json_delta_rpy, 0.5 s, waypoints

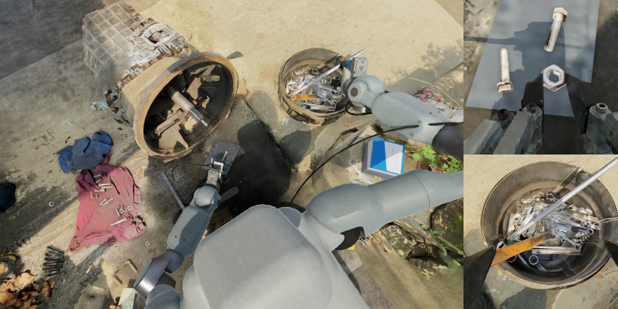R 375 -647 405, 48 -33 -81, -56 -83 1, 100. L 399 -126 40, 43 -45 -78, -72 -70 0, 21. Camera 88 10 1462, 23 -15 -96, -54 -84 0

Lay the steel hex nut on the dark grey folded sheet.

{"right": {"position": {"x": -0.2, "y": 0.0, "z": -0.2}, "rotation": {"roll": 0.0, "pitch": 0.1, "yaw": 0.0}, "grip": 1.00}, "left": {"position": {"x": 0.5, "y": 0.7, "z": -10.0}, "rotation": {"roll": 0.6, "pitch": 0.4, "yaw": 0.0}, "grip": 0.33}}
